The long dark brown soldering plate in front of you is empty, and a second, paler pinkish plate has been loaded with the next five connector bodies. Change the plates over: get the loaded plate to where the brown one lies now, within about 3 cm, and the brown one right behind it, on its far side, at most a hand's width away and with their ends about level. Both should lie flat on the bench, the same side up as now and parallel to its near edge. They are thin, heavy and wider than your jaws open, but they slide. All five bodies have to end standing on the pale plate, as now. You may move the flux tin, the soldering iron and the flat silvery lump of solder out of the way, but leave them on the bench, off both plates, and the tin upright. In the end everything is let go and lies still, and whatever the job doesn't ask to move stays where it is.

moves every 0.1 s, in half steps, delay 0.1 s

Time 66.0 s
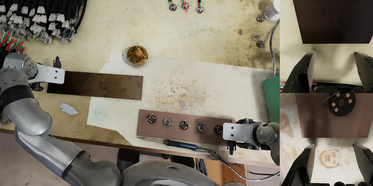C579 R573651249494600500510500600053e587582213 L411651294480598501493500400052e439598254

R476500504501500506500 L516502496
R471500501500498508500 L516502498
R467500501500498508500 L520502499499500496500
R465500500498498509500 L521502501499500494500
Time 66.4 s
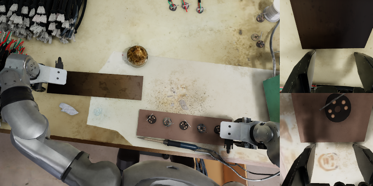C579 R571651250495600501511499599053e587582215 L413651293482598500492498400052e438597252

R463500498498498509500 L520500499
R456500498498496511500 L525500500501502494500
R456500498498496509500 L530502503500502492500
R458500497498496509500 L532504505500504492500
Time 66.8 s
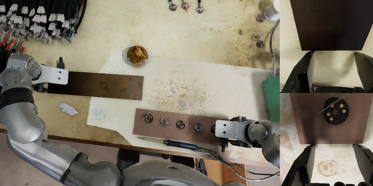C579 R567651251494600501512499599053e587582218 L415651292483598499494498400052e437595251

R458500497498496511500 L536502504500504490500
R460500495498498511500 L538502505500504490500
R458500495498496511500 L538502505500504490500
R500500500500500500500 L500500500500500500500
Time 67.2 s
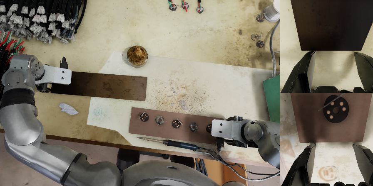C579 R564651251493600501512499599053e587582220 L418651292485599499494498400052e437595250

R500500500500500500500 L500500500
R510502500
R506500501
R506500499
